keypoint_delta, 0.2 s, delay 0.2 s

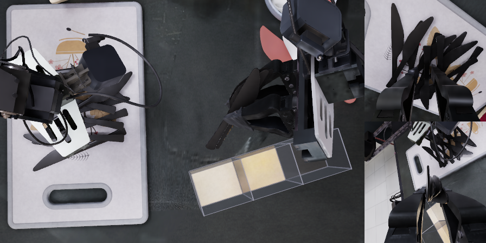R 71 489 48, -84 52 -14, 18 52 84, 14. L -173 664 60, 2 100 0, -53 1 85, 19. Camera 709, 2 100 7, 100 -2 0

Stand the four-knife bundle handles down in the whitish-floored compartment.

R490479475532545503522521485 L496506499498499498493500506
